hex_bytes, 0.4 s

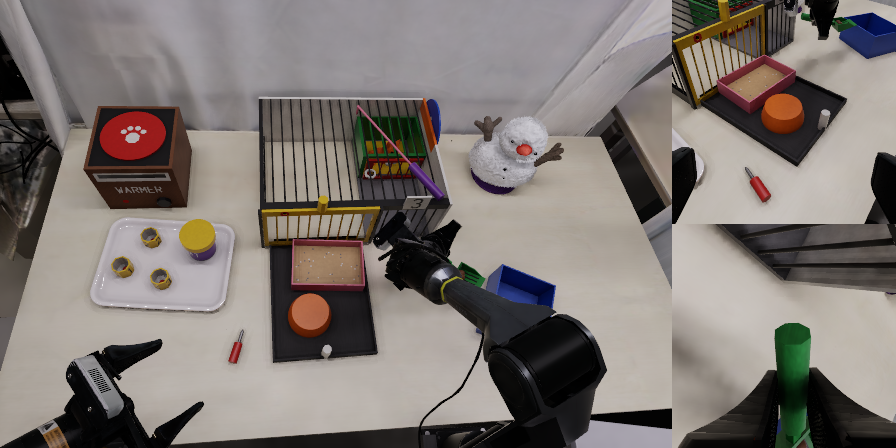R 276 754 366, 48 76 45, 56 -65 51, 16. L -159 637 100, 68 44 59, 66 -1 -75, 99. Camera 867, 9 87 48, 99 -10 0

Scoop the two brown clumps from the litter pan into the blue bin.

64C9B08B67FD7EB9A8FFF800800800800800800000
